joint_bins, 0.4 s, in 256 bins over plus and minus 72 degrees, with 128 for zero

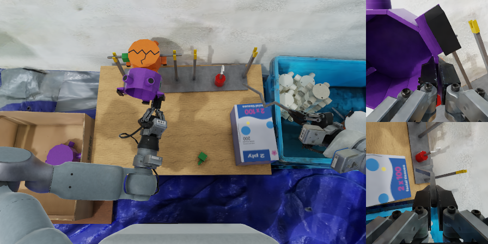R joints 3 -26 -53 133 18 3 -23, 377 -300 484, 66 40 -63, 72 -10 69, 7. L joints 12 -45 85 -113 -29 -2 -85, 473 94 400, 99 -15 5, -11 -88 -46, 4. Camera 143 1 1184, 28 1 -96, 0 -100 -2

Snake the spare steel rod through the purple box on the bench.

126 156 128 94 172 141 99 0 136 130 118 128 132 131 133 0
